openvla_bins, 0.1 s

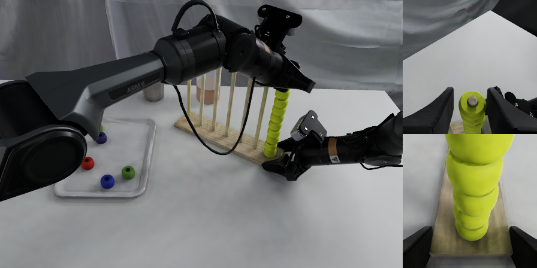R 173 51 698, -70 13 70, 54 -54 65, 71. L 161 -113 574, 59 5 81, 69 49 -53, 32. Camera 513, 2 -74 -67

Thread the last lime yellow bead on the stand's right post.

128 128 128 128 128 128 160 122 127 119 128 128 127 96
